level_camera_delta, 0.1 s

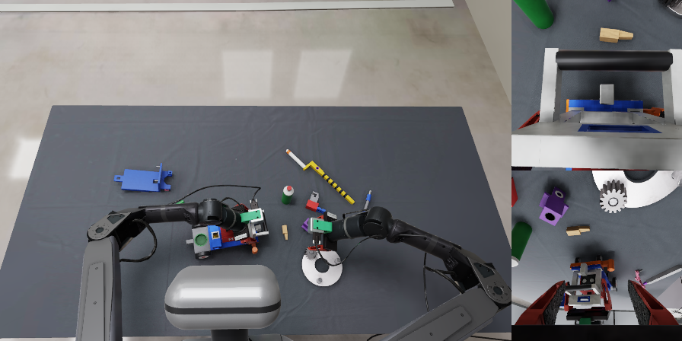R 197 1047 299, -62 78 9, -9 4 -99, 74. L 2 1120 351, 50 86 10, 18 1 -98, 94. Camera 1208, 2 89 45, 100 -2 0

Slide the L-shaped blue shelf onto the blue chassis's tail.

R500500500500500500501 L500500500500500500502
